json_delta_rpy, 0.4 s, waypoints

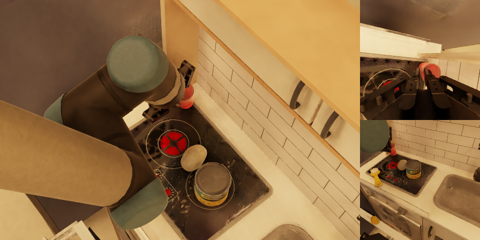R 454 134 54, 38 20 -90, 90 16 41, 9. Camera 156 -264 814, 31 40 -86, 79 -61 0

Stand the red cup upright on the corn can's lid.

{"arm": {"position": {"x": -7.3, "y": -1.9, "z": 4.5}, "rotation": {"roll": 0.0, "pitch": 0.1, "yaw": 0.2}, "grip": 0.00}}
